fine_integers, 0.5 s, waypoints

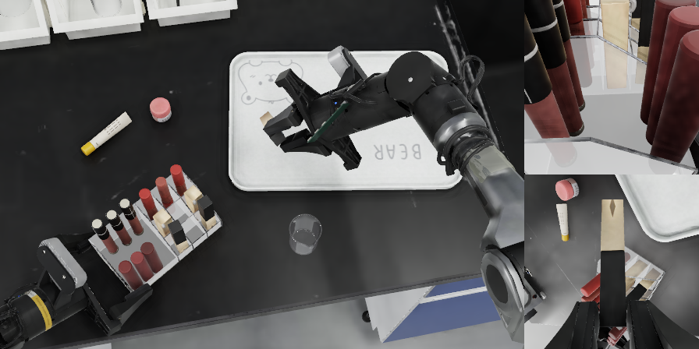R 409 -91 173, 19 68 -70, -52 -54 -66, 16. L 312 167 27, 47 -78 -41, -85 -52 1, 93. Camera 0 8 968, 41 -7 -91, -17 -99 0
40924,-9132,17297,-22330,7409,488,1628,31228,16716,2662,19836,-11021,12721,9315

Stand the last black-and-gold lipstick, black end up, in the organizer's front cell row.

34757,1698,20503,-18917,13557,6544,56,31235,16694,2686,19832,-11013,12720,8580
